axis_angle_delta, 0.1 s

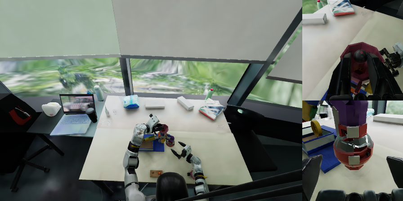R 392 -92 66, 66 75 -7, 74 -67 -6, 81. L 417 21 281, 46 -79 -41, -86 -51 2, 17. Camera -73 66 1016, 70 4 -71, 6 -100 0

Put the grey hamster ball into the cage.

right position: 0.0 0.0 0.0; gripper: 8.2
left position: -0.1 -0.5 0.7; rotation: 0.32 -0.89 -0.31 1.7; gripper: 0.0
